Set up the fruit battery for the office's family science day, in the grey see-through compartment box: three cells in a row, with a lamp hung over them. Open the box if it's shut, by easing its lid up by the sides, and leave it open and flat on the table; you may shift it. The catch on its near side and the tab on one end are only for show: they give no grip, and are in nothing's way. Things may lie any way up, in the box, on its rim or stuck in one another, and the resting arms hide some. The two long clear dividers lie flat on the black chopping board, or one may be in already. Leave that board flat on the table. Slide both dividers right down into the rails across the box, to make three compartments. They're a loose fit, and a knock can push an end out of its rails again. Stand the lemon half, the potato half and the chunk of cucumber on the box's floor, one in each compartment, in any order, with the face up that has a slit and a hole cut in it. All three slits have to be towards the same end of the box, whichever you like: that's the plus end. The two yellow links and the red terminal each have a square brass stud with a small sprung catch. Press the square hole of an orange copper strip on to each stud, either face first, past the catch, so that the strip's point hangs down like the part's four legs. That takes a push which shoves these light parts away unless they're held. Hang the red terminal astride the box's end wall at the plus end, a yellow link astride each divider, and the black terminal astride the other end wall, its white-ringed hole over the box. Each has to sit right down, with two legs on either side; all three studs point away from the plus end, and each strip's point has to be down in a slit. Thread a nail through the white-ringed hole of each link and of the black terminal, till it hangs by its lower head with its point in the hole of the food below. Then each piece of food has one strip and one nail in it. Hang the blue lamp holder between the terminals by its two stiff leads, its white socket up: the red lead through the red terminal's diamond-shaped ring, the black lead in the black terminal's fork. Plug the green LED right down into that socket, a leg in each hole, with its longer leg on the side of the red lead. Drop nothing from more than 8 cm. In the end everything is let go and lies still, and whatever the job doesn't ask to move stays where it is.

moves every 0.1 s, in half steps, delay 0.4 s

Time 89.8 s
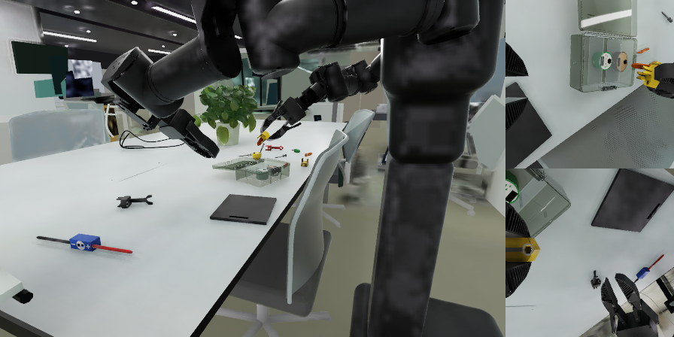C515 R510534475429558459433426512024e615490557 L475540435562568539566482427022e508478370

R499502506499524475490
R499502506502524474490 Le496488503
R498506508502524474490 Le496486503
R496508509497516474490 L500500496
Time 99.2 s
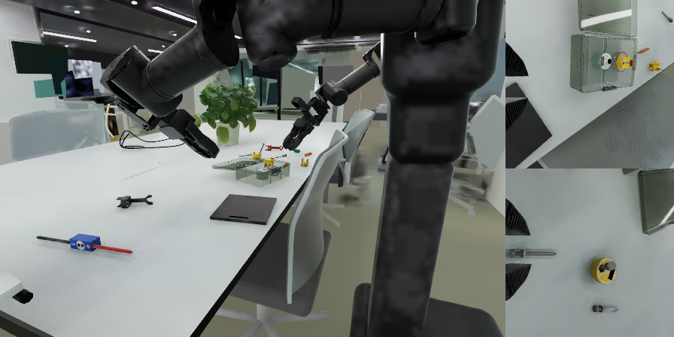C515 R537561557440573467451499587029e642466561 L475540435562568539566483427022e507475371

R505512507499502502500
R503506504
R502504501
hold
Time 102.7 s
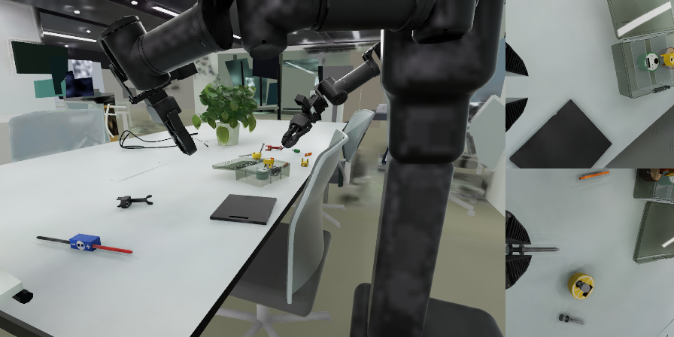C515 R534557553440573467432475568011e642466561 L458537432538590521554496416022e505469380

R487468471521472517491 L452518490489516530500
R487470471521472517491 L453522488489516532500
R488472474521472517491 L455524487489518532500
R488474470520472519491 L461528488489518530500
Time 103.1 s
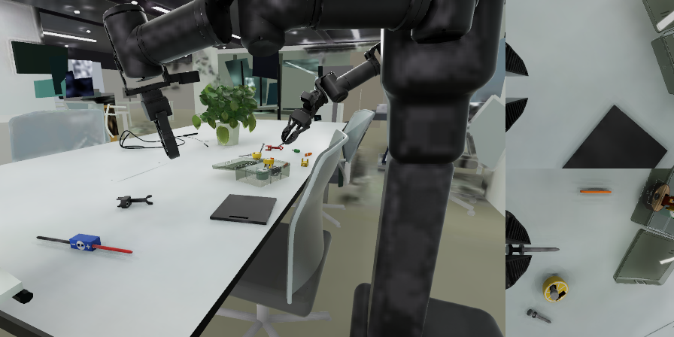C515 R533552548440573468423457547011e644465561 L447539429518598511544502410022e505467385

R487476471520472519491 L463532489490516529500
R489478468521472517491 L468536489490516529500
R486478469522472518491 L471540490491518531500
R486478464520472519491 L478544491489518530500
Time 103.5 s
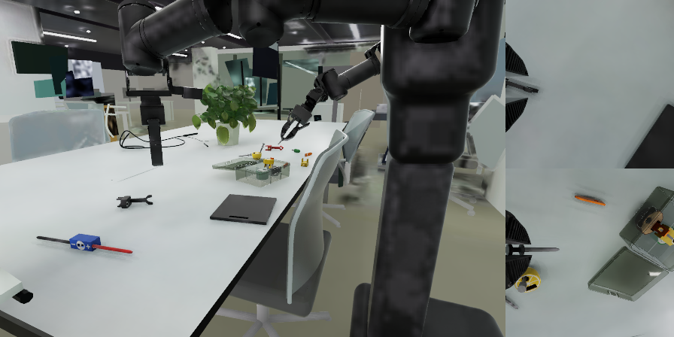C515 R531547542438571467421443523010e644465561 L437544427495600503532505405022e505464384

R488478465520472519491 L483546494490518529500
R488482465520470519491 L486550497490518529500
R488482465519470520491 L487556494489516530500
R487482467518472518491 L500540496495510515500
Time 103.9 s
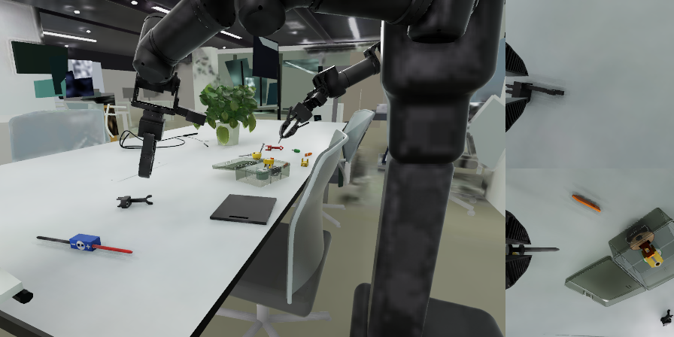C515 R529544537437569465427432497010e643464561 L429552425472596498519504402022e505461379

R487484467518472518491 L511520496
R486484464519472520491
R489486463520472519491
R490486462520470519491
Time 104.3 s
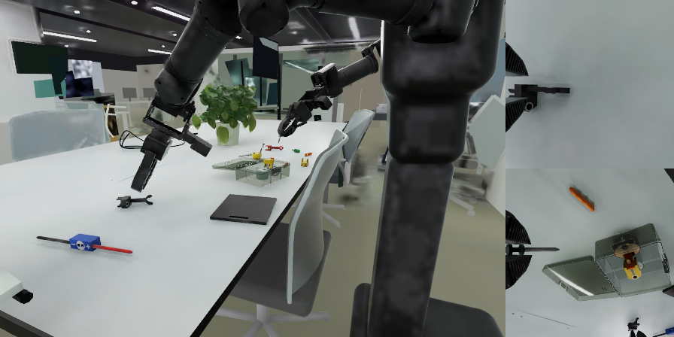C515 R528541530435566462440425472010e641464561 L425561425452587497507500400022e505462375

R489484463519470520491
R488488465517472520491
R489488463518472518491
R489490463520472519491
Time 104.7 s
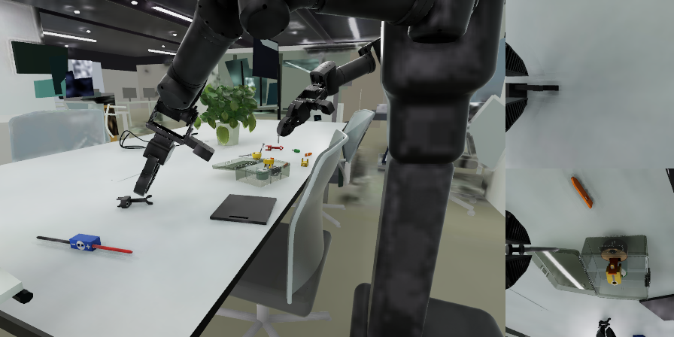C515 R526539524435563458458424451010e638464562 L426562424452587497506500400022e505463375

R489488463519470520491e486510502
R489490463519472520491e484512501
R490492462518472518491
R491494460518472518491
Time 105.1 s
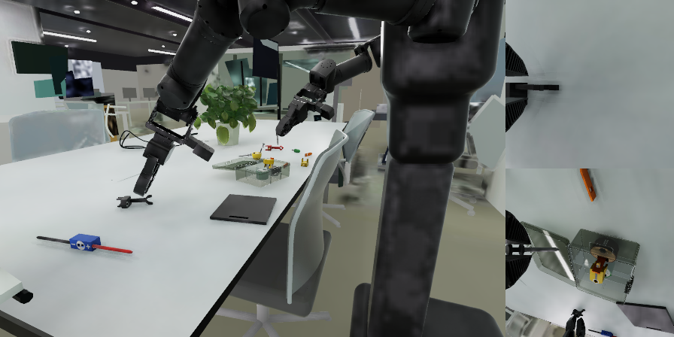C515 R524538518436561454477427435010e635463563 L426562424452587497506500400022e505463375

R489494463519472520491
R489492463519472520491
R490494462520472519491
R490494462519472520491
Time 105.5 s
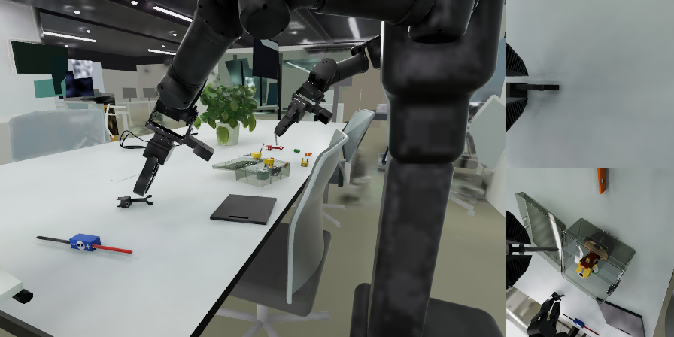C515 R522537510438559449505438422010e631464563 L426562424452587497506500400022e505463375

R490494462519474520491
R489498463520474519491
R490498462520472519491
R492498462521474521491
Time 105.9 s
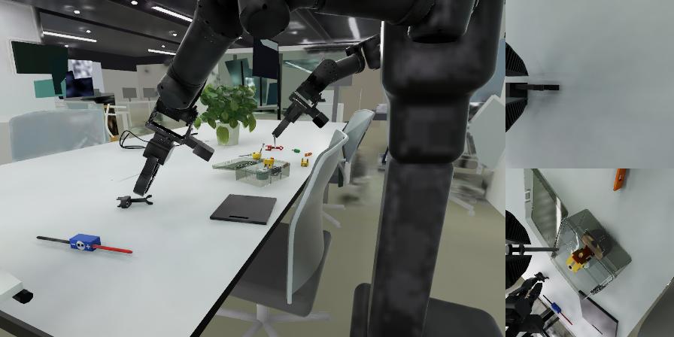C515 R520537503440559445529452417010e626465563 L426562424452587497506500400022e505463375

R492500462521474521491e480512499
R494504463520476519491
R494502468516480517491
R495502473512484512491
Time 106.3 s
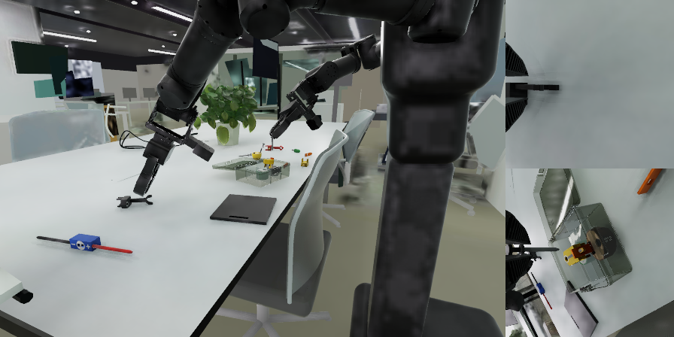C515 R517537496442559443551471419010e621465563 L426562424452587497506500400022e505463375

R496504480509488509491
R497504483508490506491
R499504484506492505491
R498504486505492507491
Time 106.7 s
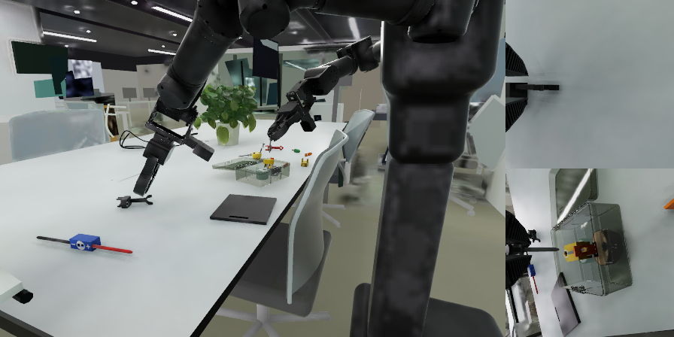C515 R516538490444559442566490425010e618467563 L426562424452587497506500400022e505463375

R497504487505492507491
R500504487506492505491
R499502488504494504491
R499500493
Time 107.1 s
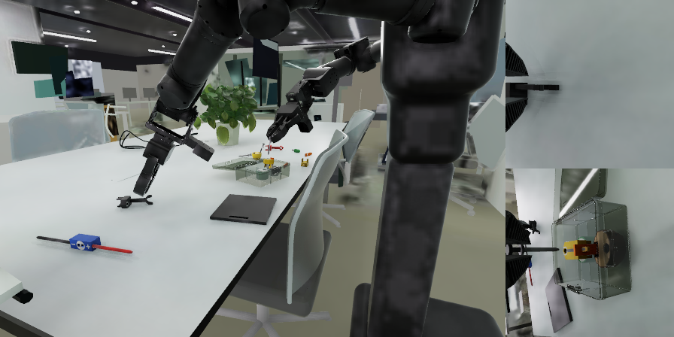C515 R515539487444559442571497430011e615467563 L426562424452587497506500400022e505463375

hold
hold
hold
R497502496504500497491
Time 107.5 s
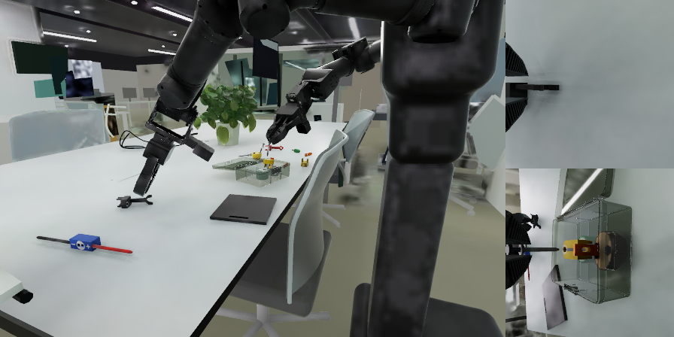C515 R515539485445559441574502433011e613468562 L426562424452587497506500400022e505463375

R494506495505502494490
R492502494504500496491
R494502499
R496504500
R497508501
R498510499
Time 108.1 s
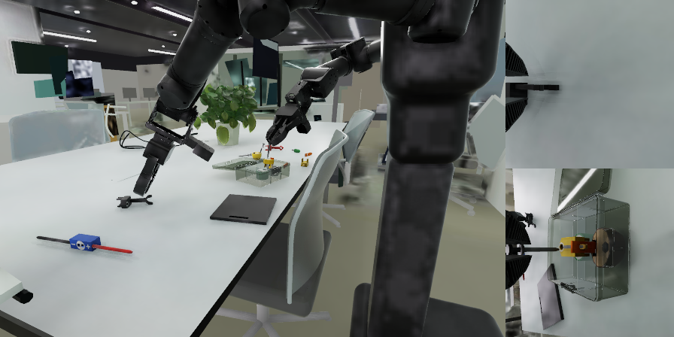C515 R514541484447562443574502433011e611468562 L426562424452587497506500400022e505463375

R497512501
R498512499
R500512500
R500512500
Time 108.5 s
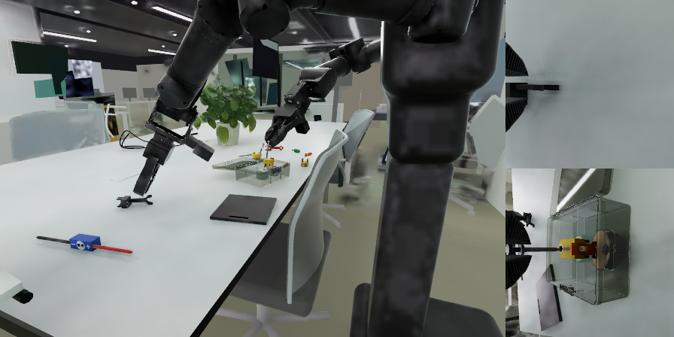C515 R514542484447563443574502433011e609468562 L426562424452587497506500400022e505463375

R497512501
R498512499
R498512499
R498514499
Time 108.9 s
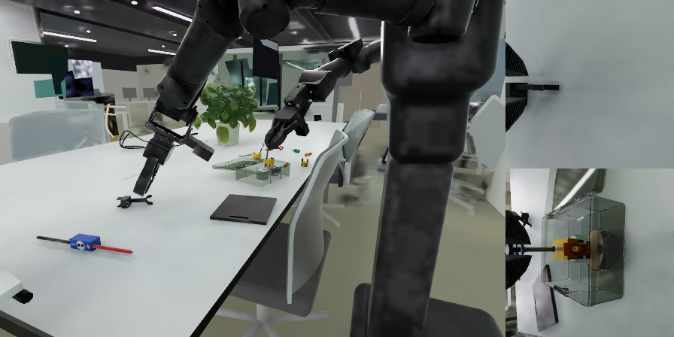C515 R513544483447563443574502433011e609469561 L426562424452587497506500400022e505463375

R497514501
R498514499
R498512499
R498512499
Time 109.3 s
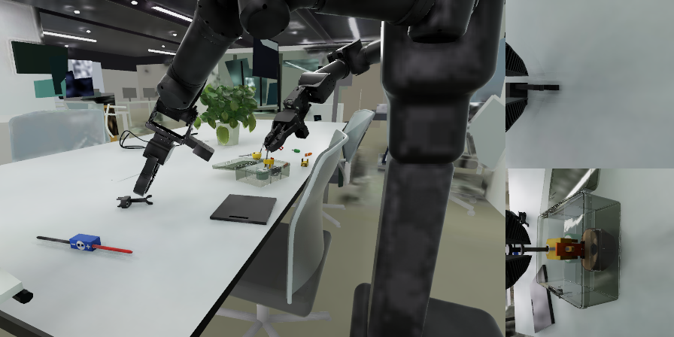C515 R513546483447563443574502433011e608470561 L426562424452587497506500400022e505463375

R497512501
R498514499
R498514499
R500508500
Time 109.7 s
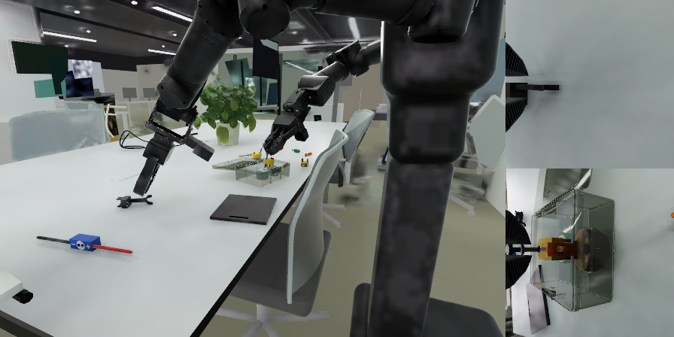C515 R513549483447563443574502433011e607471561 L426562424452587497506500400022e505463375

hold
hold
hold
R499500502500502500514
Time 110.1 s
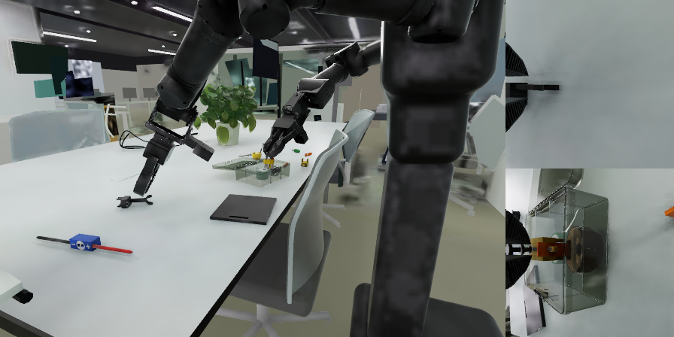C515 R512551483447563443574502433011e606472560 L426562424452587497506500400022e505463375

R499500502500502500507
R500500500501500498505
hold
hold
hold
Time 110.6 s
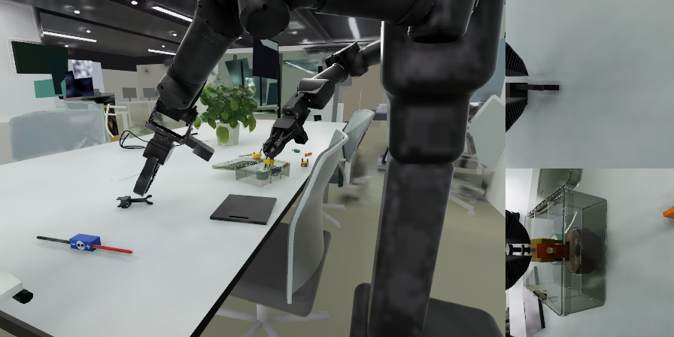C515 R512551483446563444574502433014e606472560 L426562424452587497506500400022e505463375

R513482513
R527466527
R518476522
R504490506
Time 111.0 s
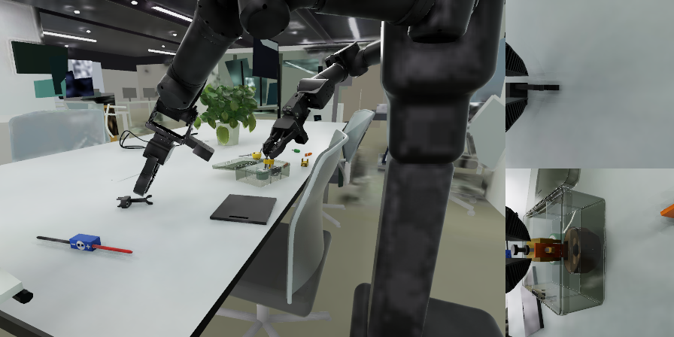C515 R512552483447563444574502432017e606472561 L426562424452587497506500400022e505463375

hold
hold
hold
L496508500
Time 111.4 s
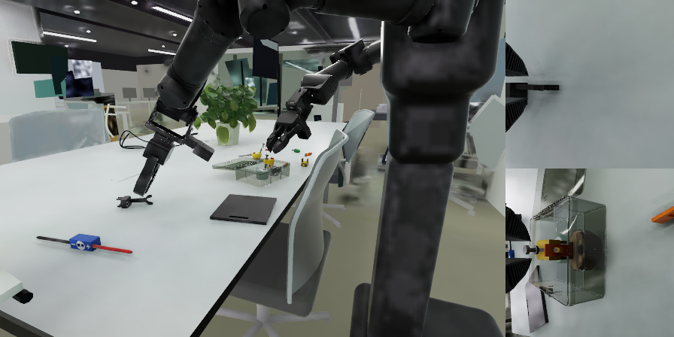C515 R516548486447563444574502432017e611470562 L426562424452587497506500400022e505463375

L491514500
L492518498
L496512500
L496512498500498500500
L496514500
L496516500
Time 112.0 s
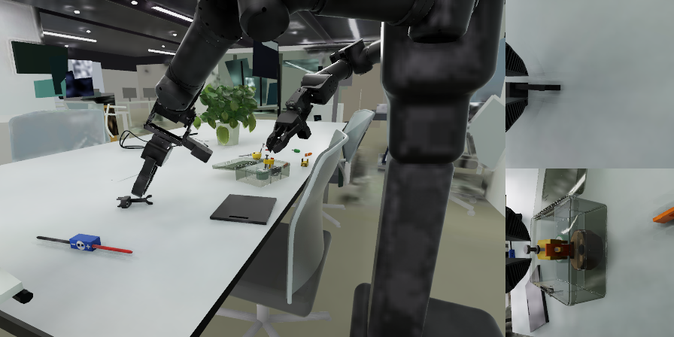C515 R516547486447563444574502433017e611470562 L424563424451587497506500400022e505464376

L495516502
L497510501
L502506501498500499478
L502504501500500500478
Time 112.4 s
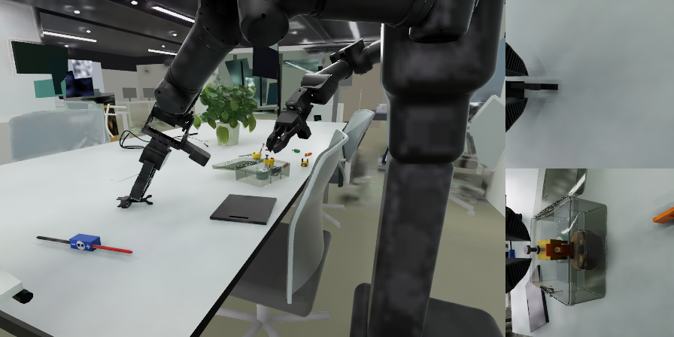C515 R516547486447563444574502433017e611470562 L423565424451587497507501400022e505466377

L503504499500500500486
L503504499498500499495
L503504499498500499495
L503504499498500499495
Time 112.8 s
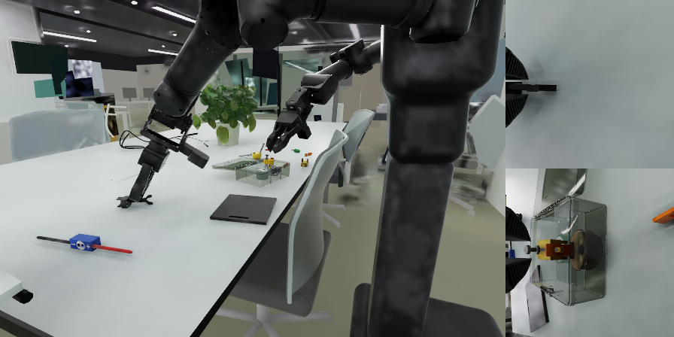C515 R516547486447563444574502433017e611470562 L422567424451587497507501400010e505467379

L503504499
L503504499
L503504499
L504504500
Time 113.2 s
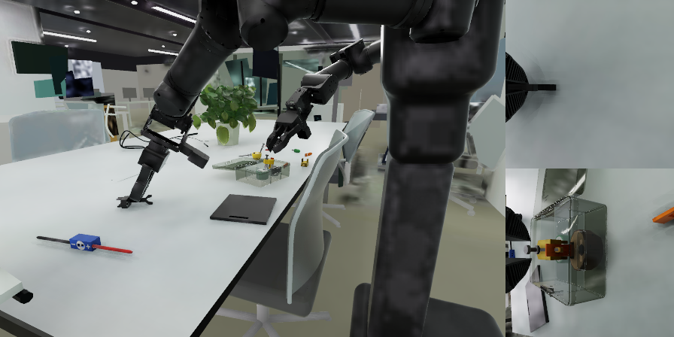C515 R516547486447563444574502433017e611469562 L422567424451587496508500400005e505467379

L503502499
hold
hold
L503502499
L503502499
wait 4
R492476485502506501500 L513490504503500495495
R483452471504512502500 L523476507504498491495
R478434458504510502500 L524464510505496489495
R486458473504506502500 L511470510505498494495
R479468465504506502500 L518478513507496490495
R475474452504512500500 L536482513509494482495
R467460439504512502500 L540476518512494481495
R481476462502506501500 L521480512507496490495
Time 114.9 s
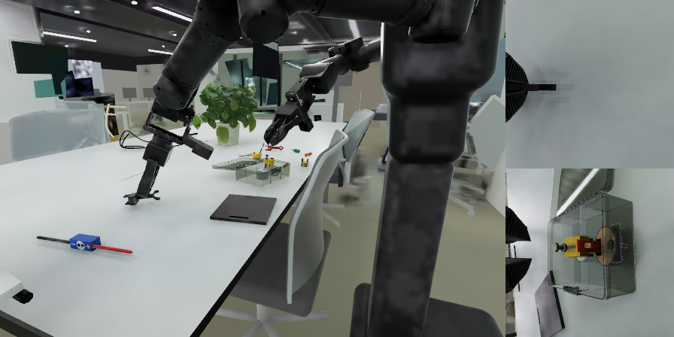C515 R513540482443565449568503427017e608467561 L427564424457590496509500400006e505464377

R477484460504506502500 L522482513508496488495
R468488451504514500500 L537480516509496482495
R464482433504512502500e423514457 L539476515510494480495
R476488459504508502500e452514472 L521482512508496488495
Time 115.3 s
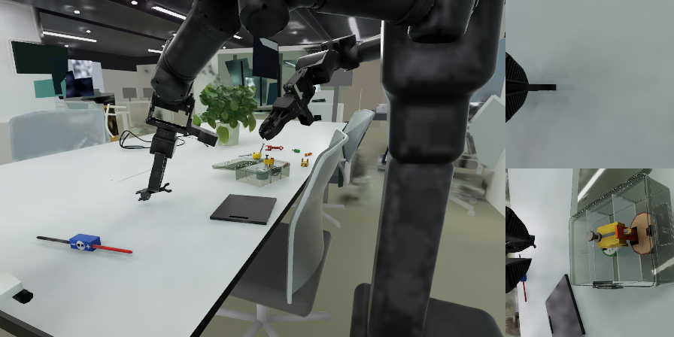C515 R508533473439566456562505422017e596465558 L434561427469595500513504401006e505462374

R478498458503508499500 L521484512507496490495
R468502448504512500500 L534480512508494484495
R464500433504512500500 L541478516510494480495
R478502458503508499500 L521484512508494488495
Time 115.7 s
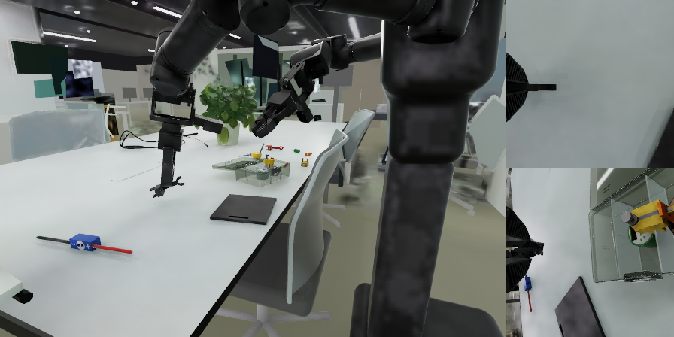C515 R502530463435566463556509417017e584466552 L443558429481598504516507402006e506461373

R477510460502510501500 L523484512506494487495
R468520451503514499500 L538482514509494482495
R470526434504512497500 L543480517510494480495
R480518463503508499500 L524488510506496487495
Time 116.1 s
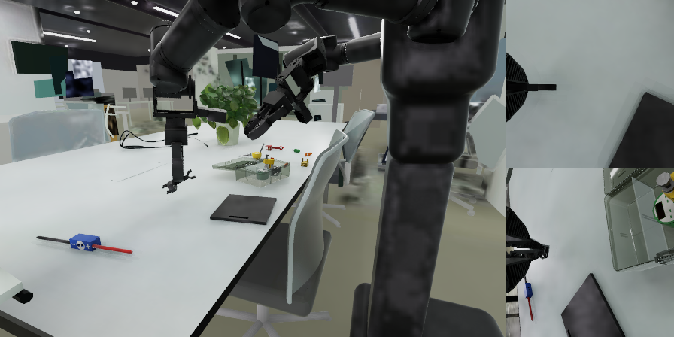C515 R497530453433568470549511414017e572468542 L450556431493599509521510403006e506461371

R495510487e492518485 L533484514508496484495e503512486
R497506501e501514498 L554476518512492475495
L539482515512494481495
L536484513509494482495
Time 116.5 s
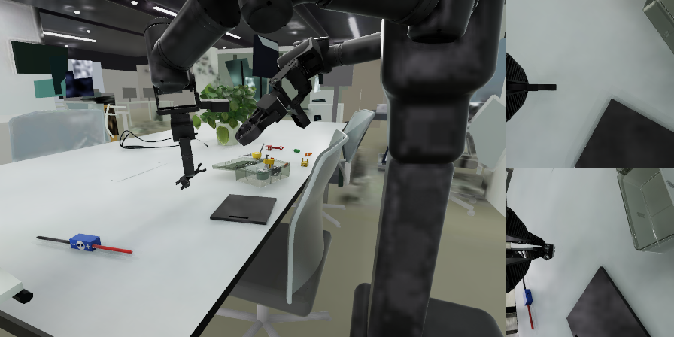C515 R491532444430568477542513410017e564471533 L457553433504599513526511404006e506461369

L543480517509492478495
L539482515509494482495
L521490508504496491495
L515490505504496491495
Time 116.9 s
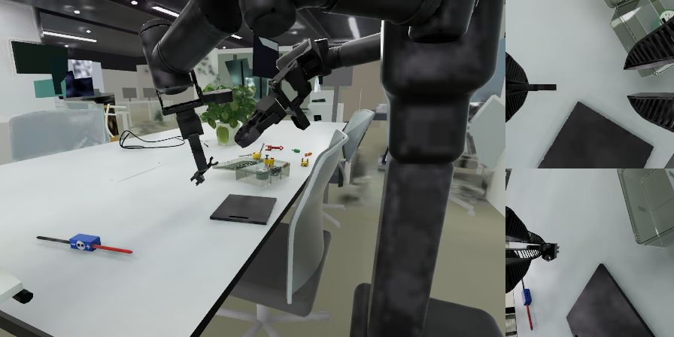C515 R490533443430568478542513410017e563473531 L467550436519596520532513406006e507463366

L518488509505496489495
L519490507504496491495
L514492507504498493495
L511492505503498495495
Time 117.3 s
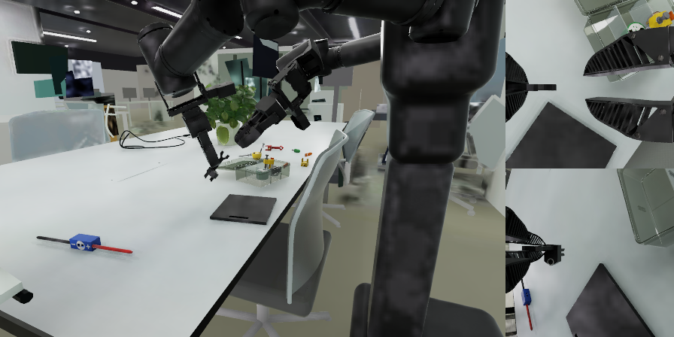C515 R490533443430568478542513410017e563473531 L475547438530592525536513408006e507464364

L508492506504496496495
L506492505504496496495
L504494504
L506494505502498496495
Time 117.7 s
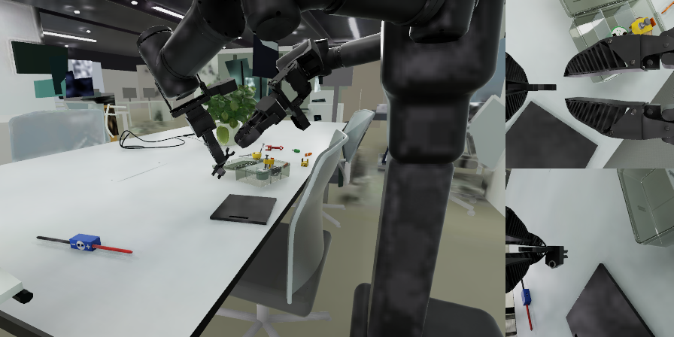C515 R490533443430568478542513410017e563473531 L479546439536589528539513409006e507464363

L504494506
L498496504
L496496503
L496496503
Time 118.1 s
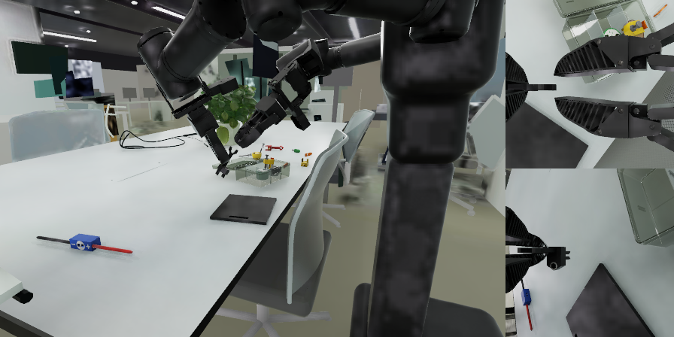C515 R490533443430568478542513410017e563473531 L482545440539587530540513409006e508465362

L495496502
L495496502
L495496502
L495496502
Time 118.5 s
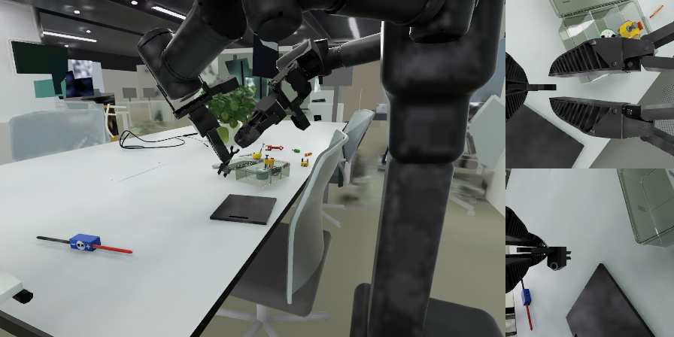C515 R490533443430568478542513410017e563473531 L482545440540587530540513409006e508465362

L495496502
L495496502
L495496502
L496498503
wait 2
R492506498499500497500
R486512497
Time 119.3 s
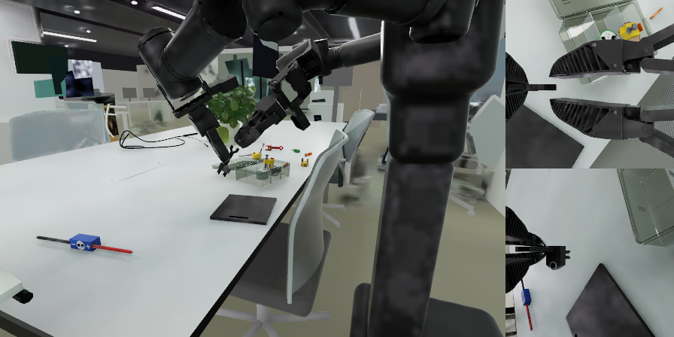C515 R490533443430568478542513410017e563473531 L482544441539587530541513410006e508465362

R484512497497498496500
R492510498
R493508501
R495510497
R493510496
R493510496
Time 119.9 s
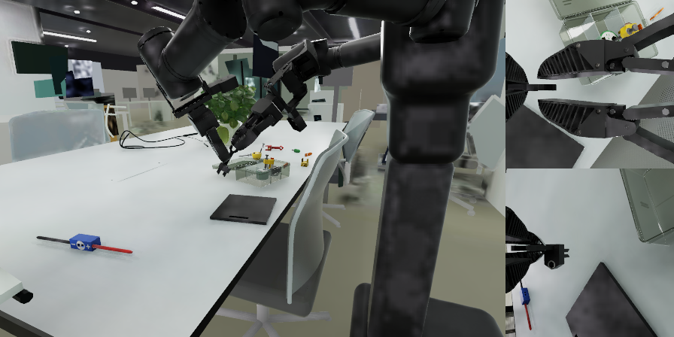C515 R488535442432569476543511410017e562473529 L482544441539587530541513410006e508465362

R493510496
R495510497
R498506499500500500483
R500502500500500500483
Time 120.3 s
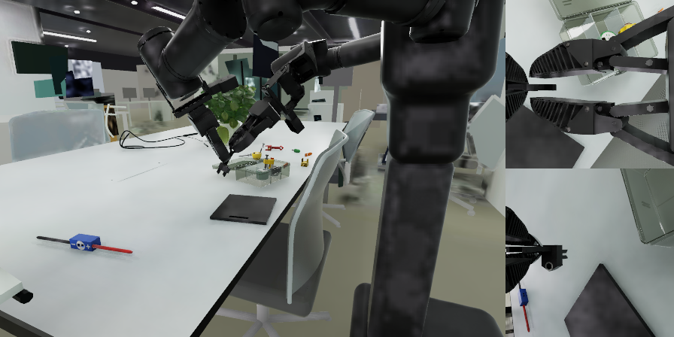C515 R486536442432569476543511410017e562474529 L482544441539587530541513410006e508465362

R501500498500500500489
R501500498500500500495
R501500498500500500495
R501500498500500500495
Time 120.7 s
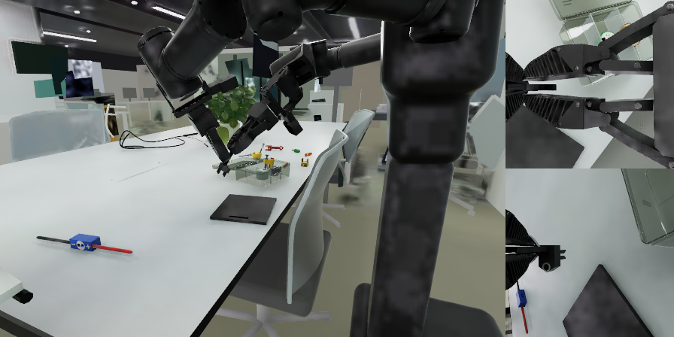C515 R485538441432569477543512410011e561474528 L482544441539587530541513410006e508465362

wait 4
L501500498500500500516
L501500498501500498516
L489474490500500500513
L477448480500500500506
R510476516496512494495 L479458488
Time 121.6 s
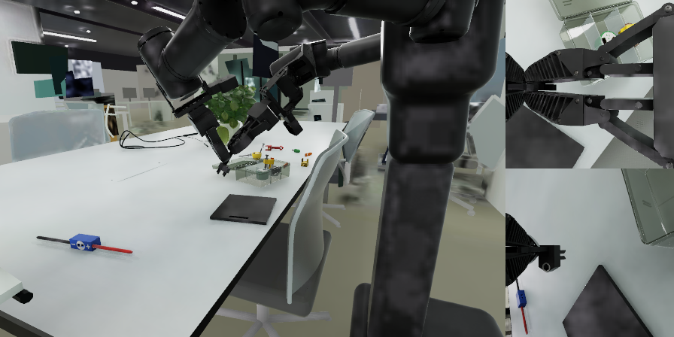C515 R485538441432569477542512410006e561474528 L482544441539587530541513410006e508465362

R519450529495524488495 L489486495
R505456521498516495495
R512470526496518494495
R529476545495528488495
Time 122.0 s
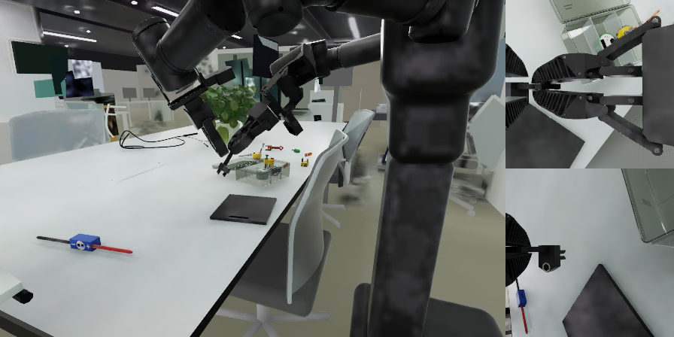C515 R486537442433570478541511410006e561474528 L479539439539587530541513410020e508463361

R533472554495532488495
R536480553495532487495
R538486554494532486495
R537488556494532486495
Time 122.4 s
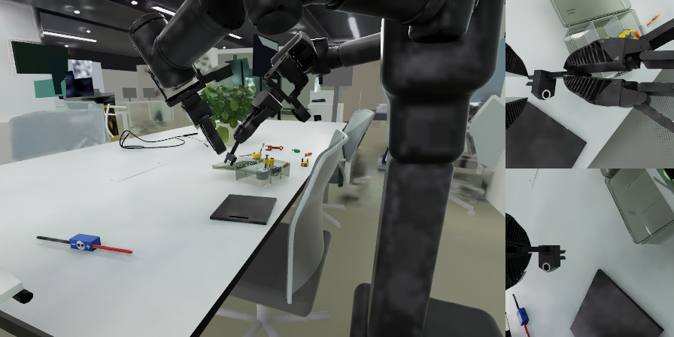C515 R490530448435575487527506404006e563472531 L479538439539587531541514410021e508463361

R539492557494532486495
R539494557493532488495e532518529
R539500557494532486495e532514529
R540502555494532486495
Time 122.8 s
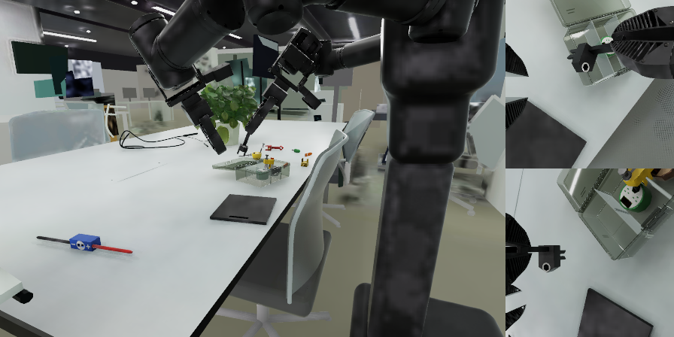C515 R498527459442581499503501400006e568473537 L479538438539587531541514410021e508463361

R539502557495532487495
R541506558495532487495
R540510555494532486495
R540514555494532486495e534482530
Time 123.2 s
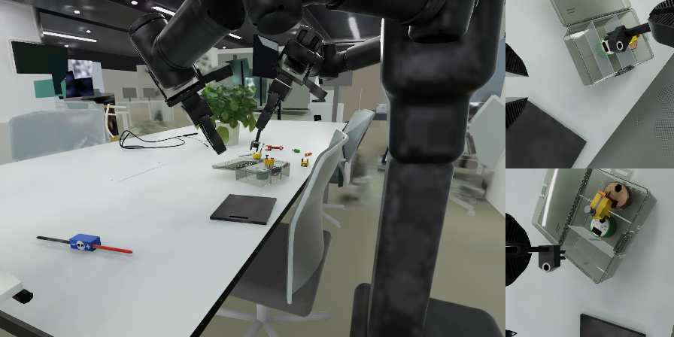C515 R506526471451587508479497402006e574476542 L479538438539587531541513410021e508463361

R535516551495530487495e529474528
R529516545498524490495
R524516537497520492495
R513510520498510495495
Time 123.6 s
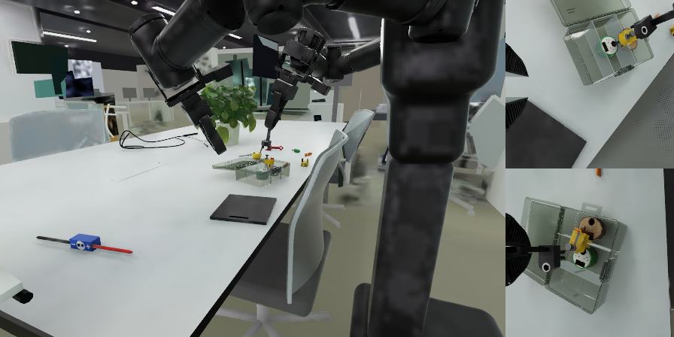C515 R514528483464592514456496410006e581477548 L479538438539587531541513410021e508463361

R508512511500508496495e502478505
R507518512500510496495e502474505
R508516515500508496495
R507514512499506497495
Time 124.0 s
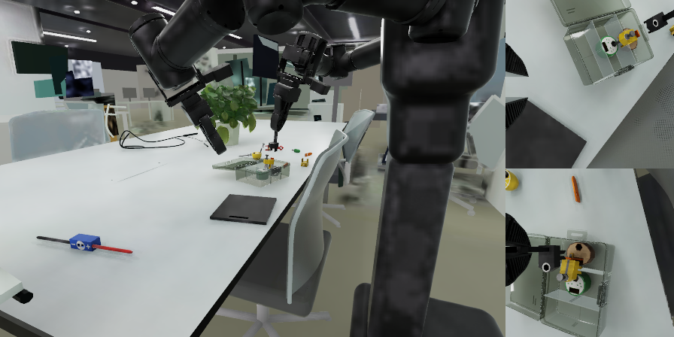C515 R519531491473595517442498419006e585474551 L479538438539587531541513410021e508463361

R504512511499506497495
R506512510499506497495e501482503
R505512509499506497495e500476504
R504508511501506498495
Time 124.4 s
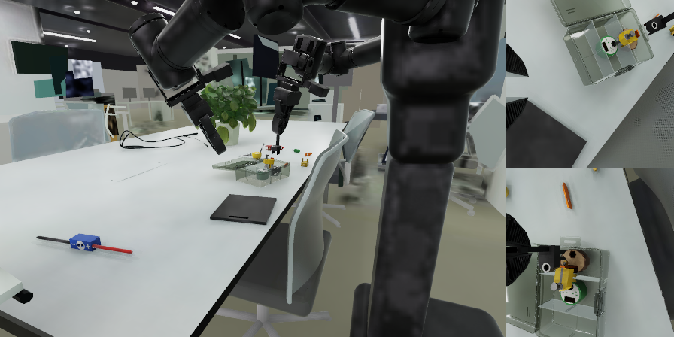C515 R521534492477596517438499422006e586472552 L479538438539587531541513410021e508463361

R505508509
R504504506
R501502503
hold
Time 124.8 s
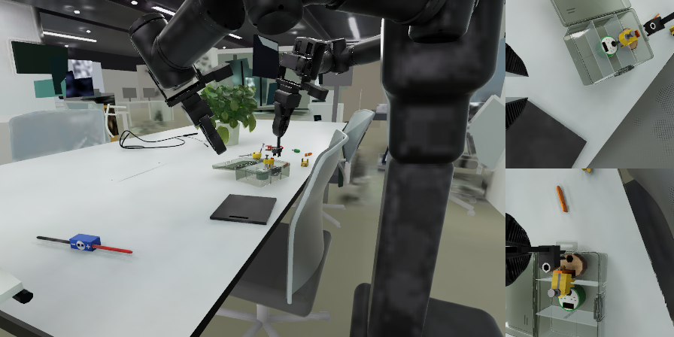C515 R522536494479596517434499425006e586469553 L479538438539587531541513410021e508463361

hold
R499506502
R499512502501502498495
R502514501
